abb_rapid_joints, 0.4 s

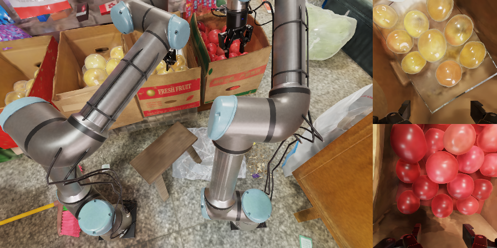R joints 81 -70 46 -54 -96 154, 557 -275 254, -20 -8 -98, 31 -95 1, 64. L joints 49 -74 58 -70 -84 -195, 544 48 222, 3 12 -99, -43 -90 -12, 88. Camera -107 -39 795, 52 -2 -85, -7 -100 -2
T_ROB_R: MoveAbsJ [81.2,-70.5,45.7,-54.5,-96.1,153.7], vmax, fine, tool0;
T_ROB_R: g_MoveTo 63.9;
T_ROB_L: MoveAbsJ [49.5,-74.3,57.7,-70.3,-83.6,-195.0], vmax, fine, tool0;
T_ROB_L: g_MoveTo 87.6;

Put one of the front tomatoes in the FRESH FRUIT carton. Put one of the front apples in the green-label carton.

T_ROB_R: MoveAbsJ [81.2,-70.1,49.1,-56.5,-97.0,155.7], vmax, fine, tool0;
T_ROB_R: g_MoveTo 64.3;
T_ROB_L: MoveAbsJ [49.7,-72.3,59.9,-73.4,-85.0,-191.7], vmax, fine, tool0;
